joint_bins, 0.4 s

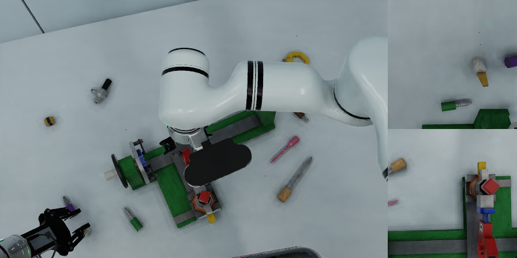R joints 90 102 -135 -64 -100 -86 63, 318 7 201, 1 -1 -100, -12 99 -1, 24. L joints 6 -73 113 89 -108 -49 -86, 249 243 121, 27 -59 -76, 94 32 9, 26. Camera 112 49 1063, 26 -7 -96, -26 -97 0

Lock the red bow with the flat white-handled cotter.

128 128 128 128 128 128 128 97 116 135 138 126 139 126 107 105
